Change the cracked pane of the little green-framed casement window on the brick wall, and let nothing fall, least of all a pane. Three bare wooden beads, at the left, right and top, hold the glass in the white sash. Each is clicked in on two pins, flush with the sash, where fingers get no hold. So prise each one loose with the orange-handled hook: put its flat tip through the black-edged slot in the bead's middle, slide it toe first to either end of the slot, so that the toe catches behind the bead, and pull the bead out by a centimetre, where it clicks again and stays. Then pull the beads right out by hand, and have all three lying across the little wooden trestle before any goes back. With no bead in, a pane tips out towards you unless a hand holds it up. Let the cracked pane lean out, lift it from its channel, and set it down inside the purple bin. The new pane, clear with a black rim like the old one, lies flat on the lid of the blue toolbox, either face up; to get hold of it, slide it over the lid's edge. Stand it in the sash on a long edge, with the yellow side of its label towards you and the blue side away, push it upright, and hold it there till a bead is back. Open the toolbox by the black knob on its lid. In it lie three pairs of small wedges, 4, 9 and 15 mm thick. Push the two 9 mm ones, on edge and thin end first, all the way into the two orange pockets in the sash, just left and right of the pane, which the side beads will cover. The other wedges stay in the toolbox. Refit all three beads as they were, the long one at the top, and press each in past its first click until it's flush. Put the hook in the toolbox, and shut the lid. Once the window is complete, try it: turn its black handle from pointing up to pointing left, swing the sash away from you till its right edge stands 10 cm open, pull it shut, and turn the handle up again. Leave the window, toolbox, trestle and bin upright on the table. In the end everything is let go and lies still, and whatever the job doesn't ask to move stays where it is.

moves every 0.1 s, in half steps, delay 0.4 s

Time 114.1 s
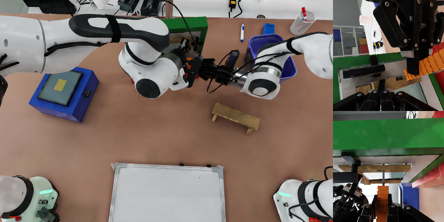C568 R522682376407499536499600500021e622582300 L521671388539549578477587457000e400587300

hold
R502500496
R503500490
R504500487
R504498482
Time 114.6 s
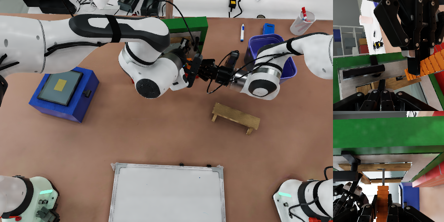C568 R522682375407499536498600500021e622582300 L521671388539549578477587457000e400587300

R504498484
R504498487
R504498488
R504498488
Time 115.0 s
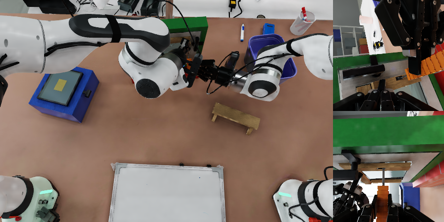C568 R522682375407498537498600500021e622582300 L521671388539549578477587457000e400587300

R503498490
R502498492
hold
hold
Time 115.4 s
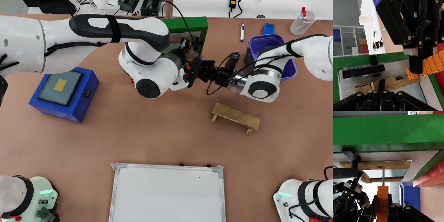C568 R522682374407498537498600500021e622582300 L521671388539549578477587457000e400587300

R500498504
R499498506
R499498506
R501498507
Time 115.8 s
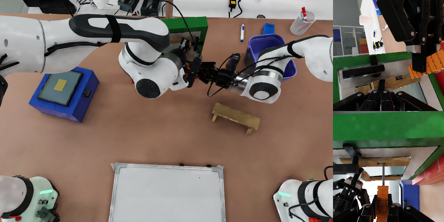C568 R522682372407499536498600500021e622581299 L521671388539549578477587457000e400587300

R501498507
R499498506
R499498506
R499498506
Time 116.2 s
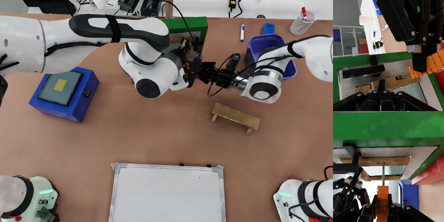C568 R522682372407499537499600500021e622580298 L521671388539549578477587457000e400587300

R499498506
R499498506
R500498504
R500498504
R500498504
R500498504
hold
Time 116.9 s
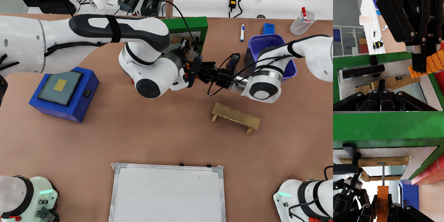C568 R522682372407499537499600499021e622580298 L521671388539549578477587457000e400587300

hold
hold
hold
R500500482
R501500467
